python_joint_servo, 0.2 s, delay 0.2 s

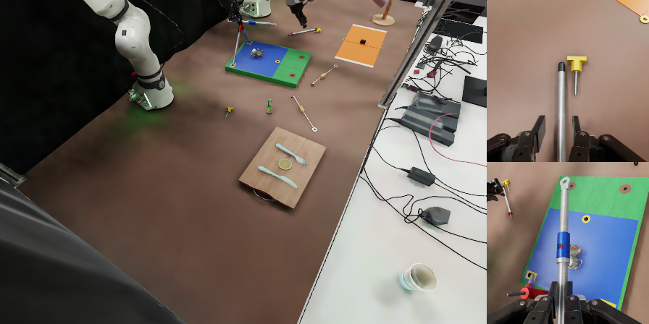R joints 37 -25 33 -156 32 163 20, 208 -77 254, 23 44 -87, 42 -85 -32, 12. L joints 58 -23 -92 -164 30 167 -113, 362 420 55, 32 38 -87, 77 -64 0, 34. Camera 880 -1118 845, -31 47 -83, 85 52 -2
right.servo_j([0.644, -0.432, 0.582, -2.731, 0.552, 2.842, 0.344])
right.gripper.move(0.012)
left.servo_j([1.012, -0.397, -1.605, -2.858, 0.527, 2.907, -1.979])
left.gripper.move(0.034)

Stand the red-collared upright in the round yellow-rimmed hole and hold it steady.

right.servo_j([0.569, -0.691, 0.825, -2.808, 0.565, 2.797, 0.782])
right.gripper.move(0.000)
left.servo_j([1.037, -0.391, -1.630, -2.848, 0.562, 2.894, -2.030])
